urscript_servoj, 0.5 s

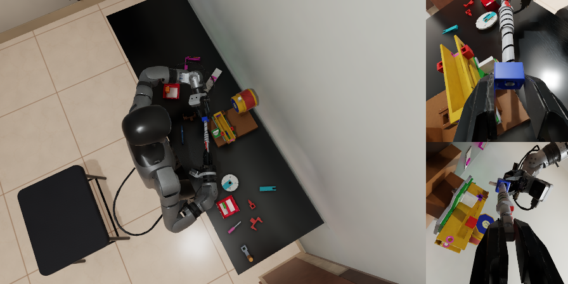R joints 9 -37 5 -20 -108 -36 -45, 187 -56 123, 38 92 1, -54 21 82, 10. L joints -60 71 -70 16 -46 -39 -67, 245 87 133, -16 -86 -48, -87 35 -34, 26. Camera 87 -322 1257, 12 25 -96, 90 -44 0
servoj([0.1495, -0.6435, 0.0893, -0.3506, -1.8765, -0.6303, -0.7841]) # right
rq_move(223) # right
servoj([-1.0515, 1.2443, -1.2147, 0.2757, -0.7958, -0.6852, -1.1618]) # left
rq_move(172) # left

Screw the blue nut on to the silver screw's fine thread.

rq_move(255) # right
servoj([-1.0584, 1.2475, -1.2246, 0.2169, -0.7631, -0.6456, -1.1160]) # left
rq_move(255) # left
